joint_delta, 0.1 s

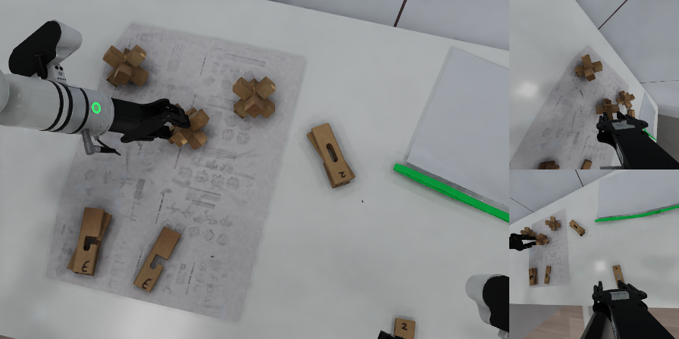R joints 48 54 -174 -123 41 27 99, 231 -185 112, 17 31 -93, -7 -94 -33, 44. L joints -35 -98 -82 -50 -77 59 157, 449 181 69, 31 -49 -82, 42 -70 58, 30. Camera 157 -17 949, 28 7 -96, 26 -97 0

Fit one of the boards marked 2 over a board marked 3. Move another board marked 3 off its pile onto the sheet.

R485549527483480606498501 L545545522372532543423501
